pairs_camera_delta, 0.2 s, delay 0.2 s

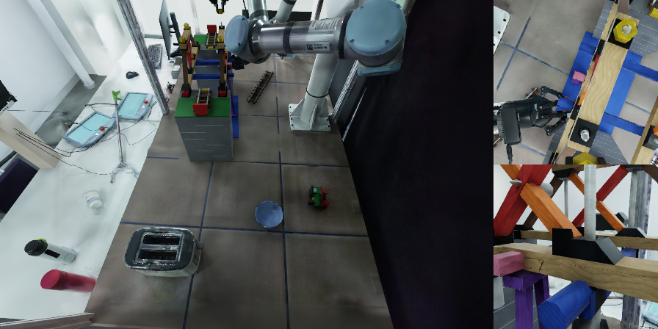R -118 -580 1263, -85 50 -14, -50 -71 49, 20. L -129 -750 1022, 0 56 83, -92 32 -22, 24. Camera 1019, 1 -57 -82

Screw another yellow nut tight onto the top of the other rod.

R: position x=+0 y=+0 z=+0 rotation rx=+0.1 ry=+0.0 rz=-0.1 grip=-20 | L: position x=-1 y=+15 z=+8 rotation rx=-0.5 ry=+0.4 rz=-0.3 grip=-24
